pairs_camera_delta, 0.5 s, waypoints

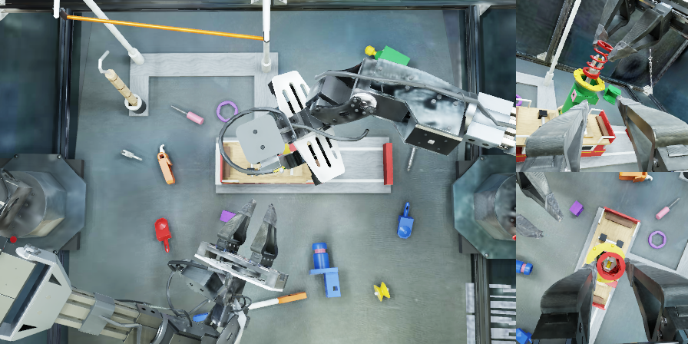R 27 -36 629, -43 27 86, -42 -91 7, 26. L 6 58 656, 32 -94 8, 81 22 -55, 26. Camera 857, -2 -8 -100

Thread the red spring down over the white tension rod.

R: position x=+0 y=+1 z=+0 rotation rx=+0.4 ry=+0.5 rz=-0.6 grip=-26 | L: position x=+0 y=+0 z=+0 rotation rx=+0.0 ry=+0.0 rz=+0.0 grip=+1
